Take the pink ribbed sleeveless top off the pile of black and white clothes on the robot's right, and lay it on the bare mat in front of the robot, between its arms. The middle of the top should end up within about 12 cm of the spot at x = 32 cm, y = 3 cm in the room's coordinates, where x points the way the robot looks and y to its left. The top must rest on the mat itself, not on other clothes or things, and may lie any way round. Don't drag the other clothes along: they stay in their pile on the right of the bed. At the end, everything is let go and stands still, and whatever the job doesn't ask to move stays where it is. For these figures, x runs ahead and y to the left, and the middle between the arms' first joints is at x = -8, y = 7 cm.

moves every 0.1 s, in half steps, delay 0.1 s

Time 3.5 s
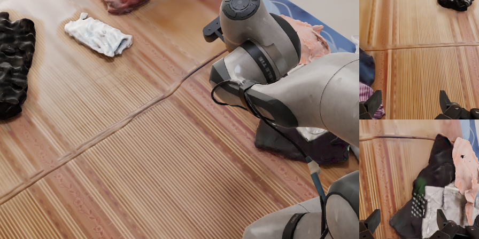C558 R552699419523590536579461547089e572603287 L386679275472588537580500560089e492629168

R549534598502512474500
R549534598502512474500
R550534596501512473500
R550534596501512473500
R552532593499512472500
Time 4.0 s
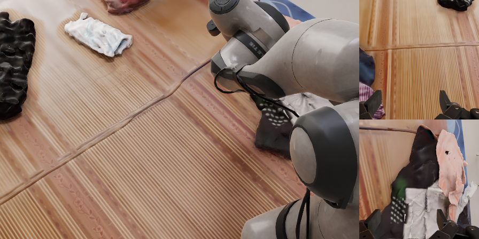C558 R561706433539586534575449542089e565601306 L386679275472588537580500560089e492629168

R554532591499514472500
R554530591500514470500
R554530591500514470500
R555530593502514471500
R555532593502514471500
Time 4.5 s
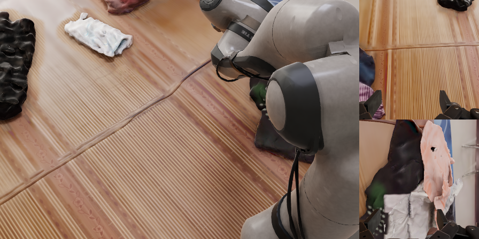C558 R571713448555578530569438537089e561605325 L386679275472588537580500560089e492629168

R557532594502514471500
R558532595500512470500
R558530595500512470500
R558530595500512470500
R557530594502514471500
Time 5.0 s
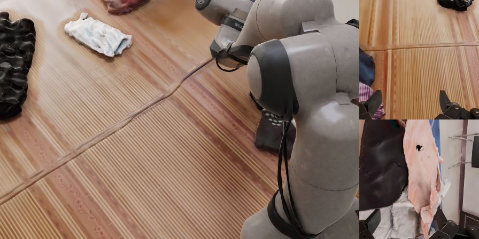C558 R581720462568569525560428533089e558614344 L386679275472588537580500560089e492629168

R554528594502514471500
R554528594502512468500
R551528594502512468500
R546526591502512468500
R535518572502508474500
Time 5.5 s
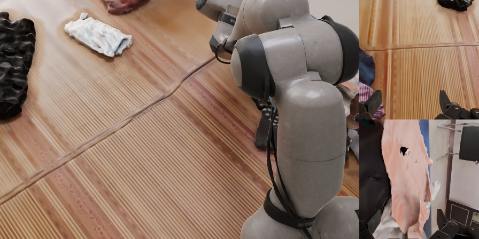C558 R592727476579558519551420530089e554627360 L386679275472588537580500560089e492629168

R530512566503506477500
R526506558503506480500
R524500551502506481500
R522498544501504483500
R518498539499504484500
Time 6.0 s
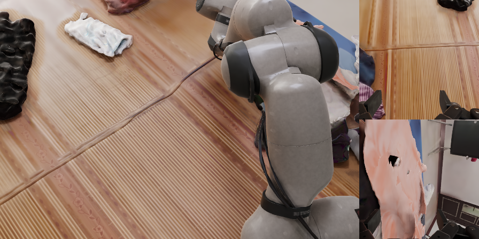C558 R597731485585550515545415527089e552640370 L386679275472588537580500560089e492629168

R516496532498502486500
R514496528498502486500
R512494524497502488500
R512494524497502488500
R510494523497500488500
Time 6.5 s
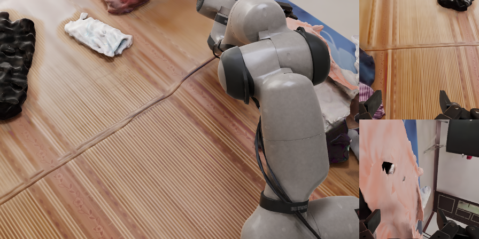C558 R600733489588546514541413526089e551648374 L386679275472588537580500560089e492629168

R507494518497500490500
R504492511497500490500
R502490507498500493500
R502488504498500493500
R502486504498500493500
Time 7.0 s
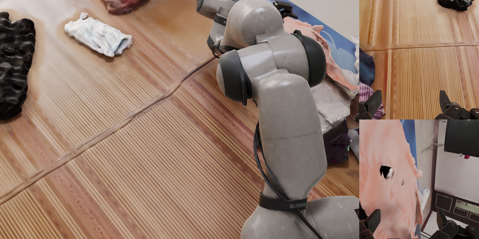C558 R601734491589544513540412525089e551651375 L386679275472588537580500560089e492629168

R503486502498500493500
R500490503496500495500
R500494503
hold
hold
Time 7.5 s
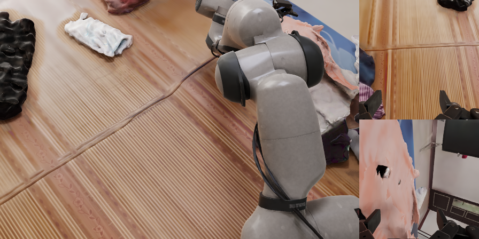C558 R601732492590542512537411526089e550652375 L386679275472588537580500560089e492629168

hold
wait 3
R502508474
R505516451
R506530439
R506536436
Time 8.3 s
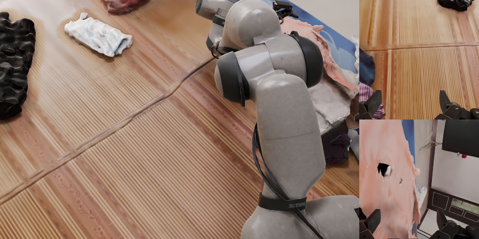C558 R602734490591541512536411528089e550652375 L386679275472588537580500560089e492629168

R503528450
R501528466506498505500
R503528477506498505500
R501526483505498506500
R501526488505498506500
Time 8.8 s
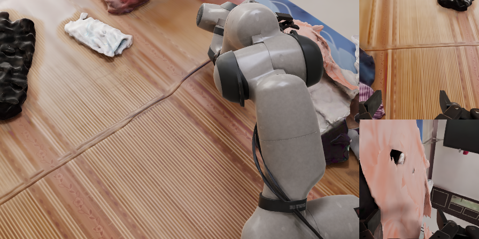C558 R603740484591539510535411528089e550651375 L386679275472588537580500560089e492629168

R500528490505498506500
R500534490505498506500
R502540491505498506500
R502540491505498506500
R502540491505498506500
R502540491505498506500
R500540490505498506500
R499538492504498505500
R499534492504498505500
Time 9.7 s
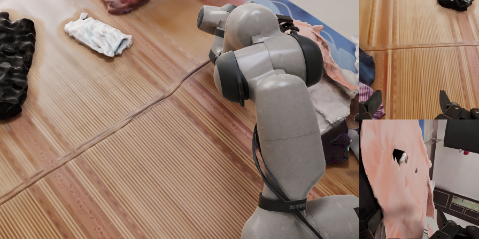C558 R603741484591540511536411527089e550651375 L386679275472588537580500560089e492629168

R499532492504498505500
R499532492504498505500
R499532492
R499532492
R499532492
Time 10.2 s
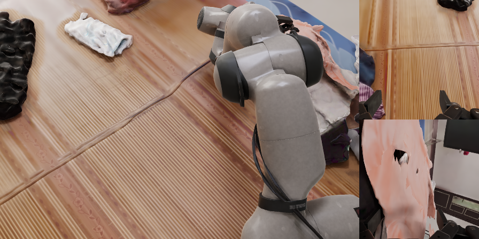C558 R603742484591540511536410527089e550651375 L386679275472588537580500560089e492629168

R499532492
R497532490
R497532490
R497532490
R497532490
R497532490
R497532490
R497532490
R497530490
R497530490
R497530490
R497530490
R497530490
R497530490
R497530490
R497530490
R497530490
R497530490
R497532490
R496532489
R496532489
R496532489
R496532489
R494532488
R494532488
R494532488
R494532488
R494532488
R494532488
R494532488
R494532488
R494532488
R494532488
R494532488
R494532488
R494532488
R494532488
R494532488
R498514493
R502494501
R507494500
R513494500
R517496501
R520496500
R520498497501498506500
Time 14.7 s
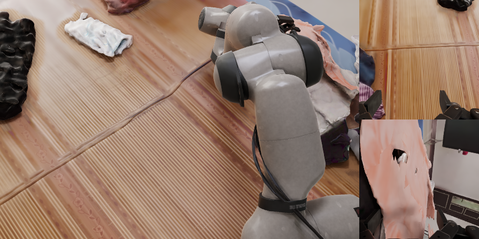C558 R605742484591539512535410526089e550651375 L386679275472588537580500560089e492629168

R520500497500498507500
R521502496500498507500
R518502496498498506500
R511500496498498506500
R505500496498498506500
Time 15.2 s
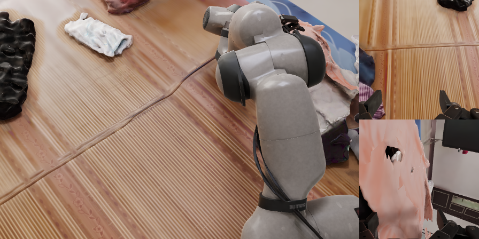C558 R608741484591539511535410525089e551651375 L386679275472588537580500560089e492629168

R500500497498496506500
R500502497498496506500
R500500497498496506500
R500500497498498506500
R499498494
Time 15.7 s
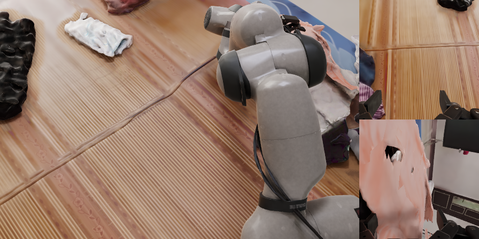C558 R609742484591540512536410526089e551651375 L386679275472588537580500560089e492629168

R499498494
R496498495
R495498496
R496498499
hold
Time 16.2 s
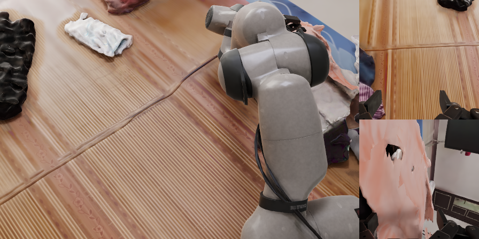C558 R609742484590541512537411527089e552649374 L386679275472588537580500560089e492629168

hold
hold
hold
R500498500501500498464
R500498500501500498464
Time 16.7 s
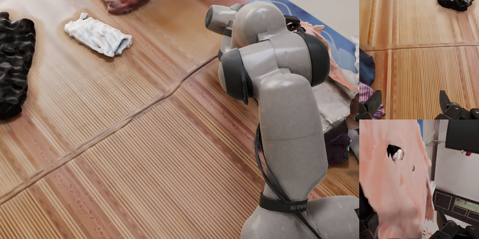C558 R608742484590542512538411527087e552649374 L386679275472588537580500560089e492629168

R500498500501500498468
R502498501501500498479
R502498501501500498489
hold
R502506497
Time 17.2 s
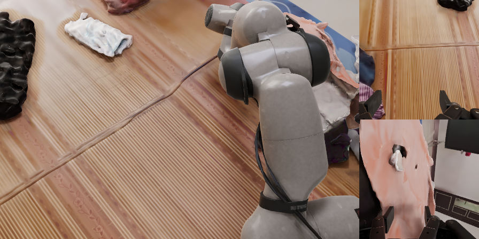C558 R608741484590542512538411526053e552649374 L386679275472588537580500560089e492629168

R502504497
R501504498
R501504498
R501504498
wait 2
R500500500500502500474
R500498500500502500474
R500492500500502500460
R502492497500502500461
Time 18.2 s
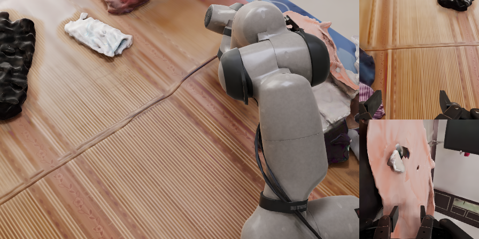C558 R608740484590541513537411526034e552649374 L386679275472588537580500560089e492629168

R505490494499502502471
R509484492499502502482
R506464492499502502493
R502442494
R493410492
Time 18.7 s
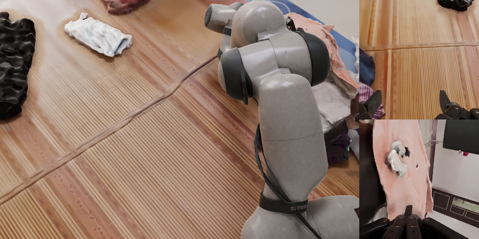C558 R608739484591540513536411526000e552647373 L386679275472588537580500560089e492629168

R488388486
R477372477
R469366469
R473400469495500504500
R481438473495500504500
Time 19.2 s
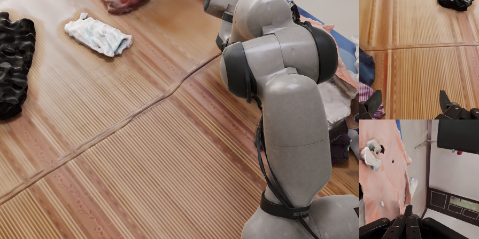C558 R606721484591540513536410524000e552639369 L386679275472588537580500560089e492629168

R490472477492500504500
R496488482493502502500
R497490485493502502500
R496488489495502504500
R495486494
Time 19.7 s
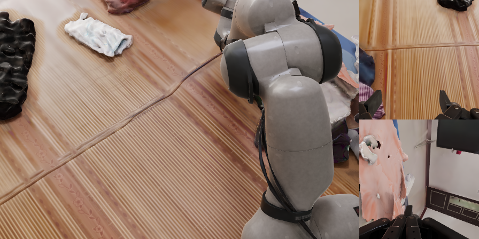C558 R605717481591540513536410525000e551635366 L386679275472588537580500560089e492629168

R495486496
R497490498
R500496497
hold
hold
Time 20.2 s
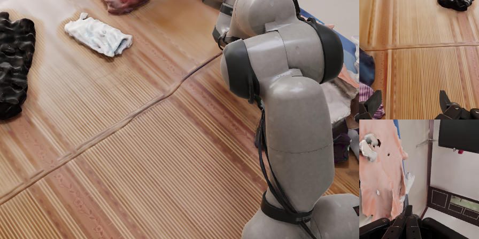C558 R604715481590542512538411526000e551634365 L386679275472588537580500560089e492629168

hold
hold
hold
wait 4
R507524513501502498535
R516550522501506498535
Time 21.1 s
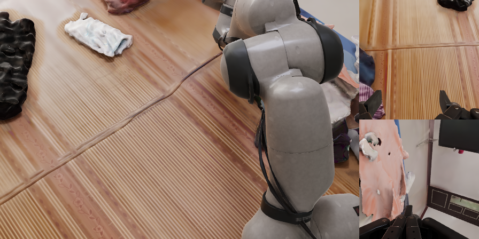C558 R605715480590542512538411526002e551635366 L386679275472588537580500560089e492629168

R521574531501508498540
R527592541503512500540
R527598543503510500540
R526594542503508500540
R519572537504506498540
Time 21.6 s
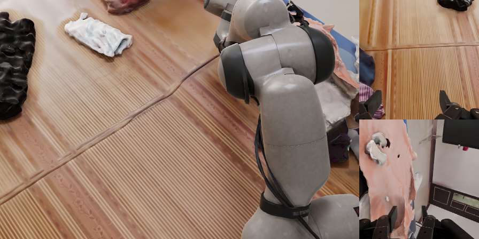C558 R608727482591542507539412526048e551642370 L386679275472588537580500560089e492629168

R516562532506504499536
R512554527506504499526
R512546524504504501516
R511544521504502501507
R511540519
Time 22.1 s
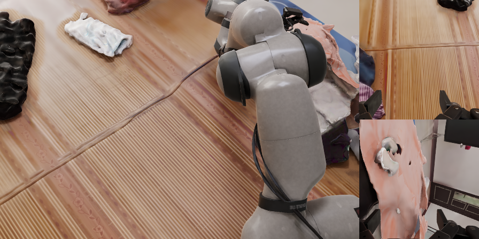C558 R609736485591541506538411526089e551651375 L386679275472588537580500560089e492629168

R509538517
R509534517
R509532517
R509534517
R509536517
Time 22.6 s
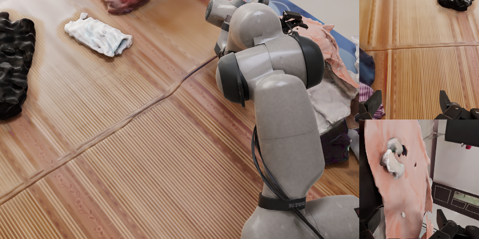C558 R610739485591540506538411526089e551654376 L386679275472588537580500560089e492629168

R509536517
R508532519505500504500
R508526519505500504500
R507522518505500504500
R507522518505500504500
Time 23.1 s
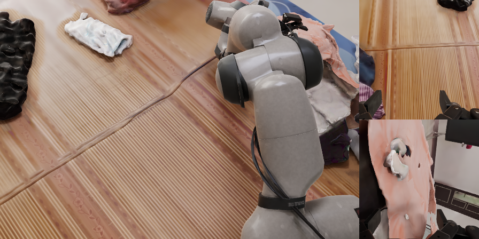C558 R611742485592540505537411526089e551655377 L386679275472588537580500560089e492629168

R505522516505500504500
R505522516505500504500
R506520515
R504516511
R501516506
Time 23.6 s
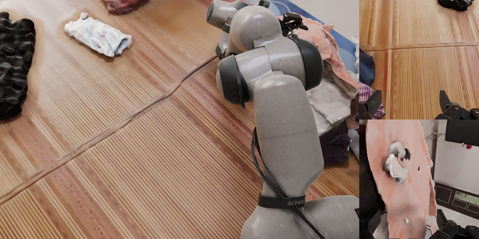C558 R611742486591540506538411524089e552657377 L386679275472588537580500560089e492629168

R499514502
R497512500
R497512498
R497510498
R497508498
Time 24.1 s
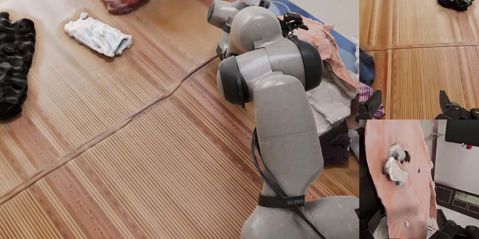C558 R612743487591541506538411524089e552658378 L386679275472588537580500560089e492629168

R497508498
R497508498
R497508498
R497508498
R497508498
R497508498
R497508498
R497508498
R501502498
R504496501
R510496500
R516496499
R520496497
R522496497
R524496495
R526496495
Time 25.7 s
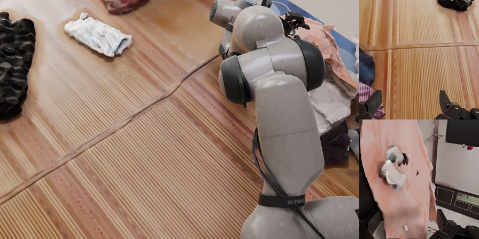C558 R613743488591542507539411523089e553658378 L386679275472588537580500560089e492629168

R528496493
R526496492
R522496491
R517496491
R514494491495500496500
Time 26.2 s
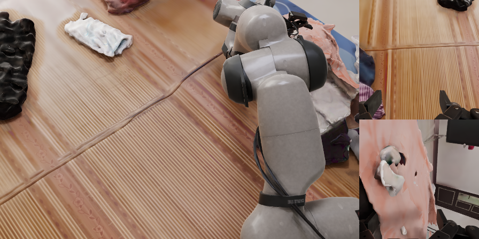C558 R615743489590543507540411522089e554658378 L386679275472588537580500560089e492629168

R514494491495500496500
R512494491495500496500
R512494491495500496500
R509496492
R505496494
R500498493
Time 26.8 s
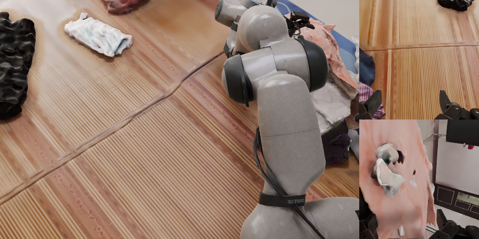C558 R617743488590542507540411523089e555658378 L386679275472588537580500560089e492629168

R499498494
R498496496
R498496496
R498496496
R496496495
R496496495
R496496495
R496496495
R496496495
R496498495500502500475
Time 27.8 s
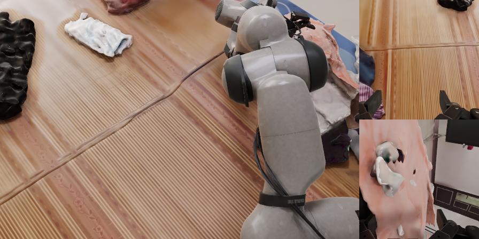C558 R618743488591541507539411524089e555658378 L386679275472588537580500560089e492629168

R497500498500502500475
R497500498500500500479
R499498502502500501490
R501494506
R500492507
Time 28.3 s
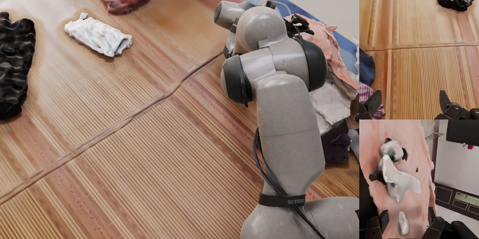C558 R617744487591541506538411525064e554658378 L386679275472588537580500560089e492629168

R500492507
R500492507
R500492507
R500492507
R500492507
R500494507
R501496506
R499498504
R499500504
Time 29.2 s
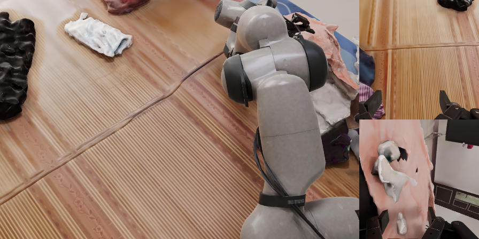C558 R617743487591541506539411524064e554657378 L386679275472588537580500560089e492629168

R499502504
R499502504
R499504504
R499504504
R499502504
R498502503
R498502503
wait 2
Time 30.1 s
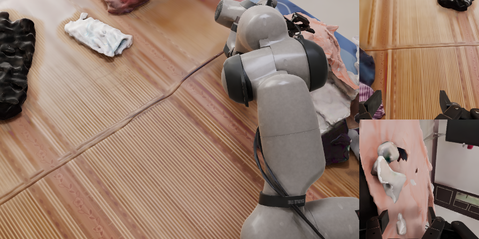C558 R617743488591541506539411524064e554657378 L386679275472588537580500560089e492629168

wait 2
R500502500500500500472
R500500500500500500472
R500498500500500500475
R501498498500500500479
R501492498500500500480
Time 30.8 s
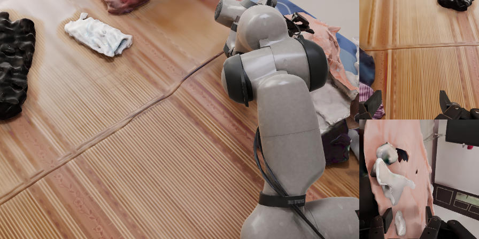C558 R617743488591541507539411524056e554657378 L386679275472588537580500560089e492629168

R501486498500500500480
R500476497
R500466497
R498450493
R497438490
R493416482496500499483
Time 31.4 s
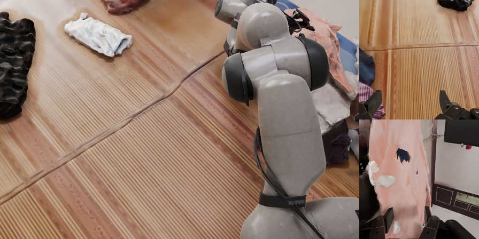C558 R617739489591542507539411522052e555655377 L386679275472588537580500560089e492629168

R489398474494500498483
R481384465492502497483
R474376455492502497490
R478408456491502496490
R486444459491502496490
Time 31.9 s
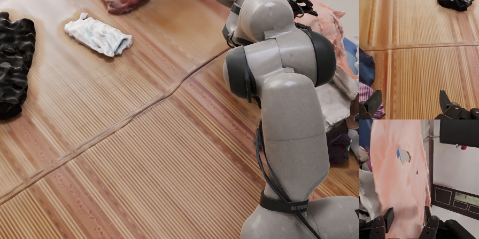C558 R614722490590543509540411520052e554647374 L386679275472588537580500560089e492629168

R497474465491502496490
R503490470491502496490
R505492474491502496490
R504488475491502496490
R500486480494502495490
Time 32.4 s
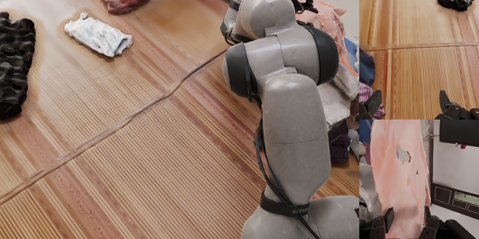C558 R613718487590543507540411522052e553643371 L386679275472588537580500560089e492629168

R498486486
R498490493
R500496497
hold
hold
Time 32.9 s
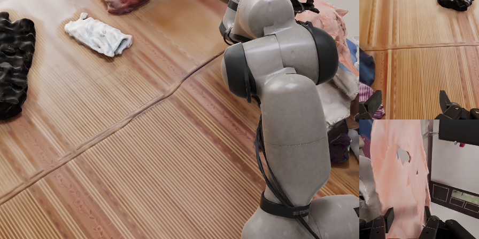C558 R613716485591541506539411524052e552641370 L386679275472588537580500560089e492629168

R500504503
R499502504
R499502504
R499502504
R499502504
R499502504
R499502504
R477502485502490501490
R453502466500482503490
R433500449502476504490
R445494453503478502490
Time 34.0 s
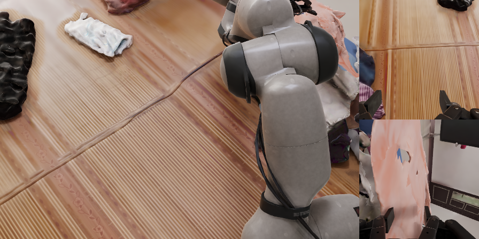C558 R610718483591542508539412526052e551639368 L386679275472588537580500560089e492629168

R444492445505476504490
R442492441505474504490
R437494434506470505490
R450494447505476504490
R445494443506474505490
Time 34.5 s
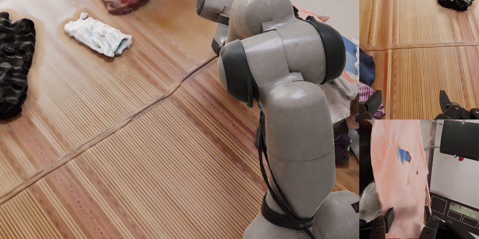C558 R598717474588543519536412531052e549627359 L386679275472588537580500560089e492629168

R439494441506472505490
R430494437506468505490
R444494447506476505490
R441492445505476506490
R439492445505474506490
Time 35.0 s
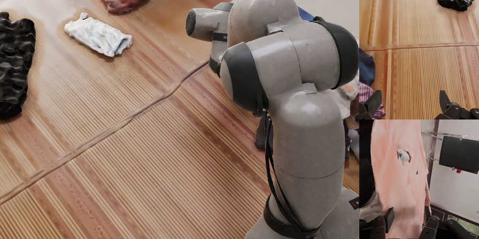C558 R588718465584544531533412535052e549618348 L386679275472588537580500560089e492629168

R429492441505472506490
R442492453506476505490
R439490451506476505490
R436490449506474505490
R428492443505472506490
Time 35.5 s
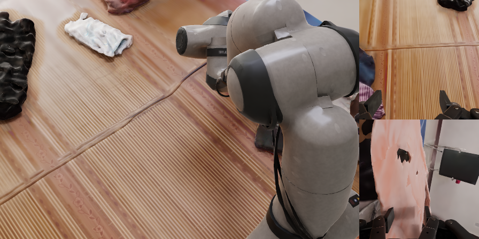C558 R577718455579545541530413539051e550612339 L386679275472588537580500560089e492629168

R444490455505476506490
R442490451506476505490
R439488451508474506490
R430492444507472508490
R443490456507478508490
